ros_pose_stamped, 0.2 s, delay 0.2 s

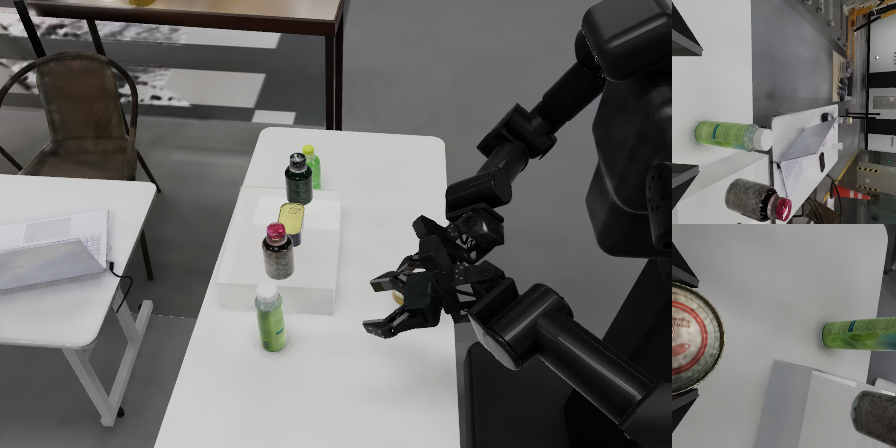R 390 82 90, 66 23 -72, 32 -95 0, 78. L 464 249 244, 91 -7 -40, -7 -100 0, 84. Camera 461 865 1050, 7 -71 -70, -99 -10 0
right_pose: {position: {x: 0.3901, y: 0.0822, z: 0.0905}, orientation: {x: -0.915, y: -0.151, z: -0.370, w: 0.062}}
right_gripper: {position: 0.0779}
left_pose: {position: {x: 0.4642, y: 0.2491, z: 0.2439}, orientation: {x: 0.836, y: -0.031, z: 0.548, w: 0.021}}
left_gripper: {position: 0.0836}

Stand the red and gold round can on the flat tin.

right_pose: {position: {x: 0.4449, y: 0.0538, z: 0.1228}, orientation: {x: -0.917, y: -0.137, z: -0.370, w: 0.054}}
right_gripper: {position: 0.0363}
left_pose: {position: {x: 0.4643, y: 0.2494, z: 0.2439}, orientation: {x: 0.836, y: -0.031, z: 0.548, w: 0.021}}
left_gripper: {position: 0.0838}
